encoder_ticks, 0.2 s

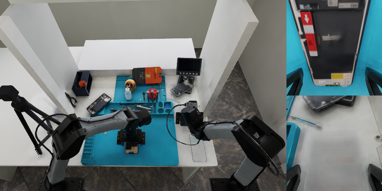R joints 36 101 40 16 27 25, 365 -227 26, 77 0 -64, 0 -100 0, 96. L joints -56 122 91 -64 6 -56, 198 74 23, -12 2 -99, 0 -100 -2, 89. Camera -117 -12 907, 57 3 -82, 1 -100 -3
2456,3200,2498,2228,2350,2334,96,1409,3434,3080,1325,2112,1409,89

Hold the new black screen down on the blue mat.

2513,3148,2482,2240,2342,2321,88,1410,3390,3086,1325,2108,1410,90
